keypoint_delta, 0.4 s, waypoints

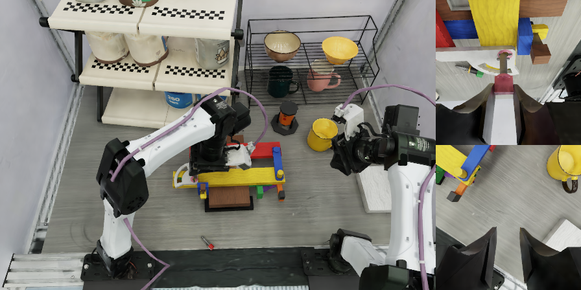R 303 728 409, -40 74 54, 81 0 59, 28. L -73 798 420, -13 99 -4, 3 -4 -100, 22. Camera 953, -1 85 53, 100 1 0

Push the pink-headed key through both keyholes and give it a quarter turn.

R501500500494500497501501503 L502499498490499522491497478
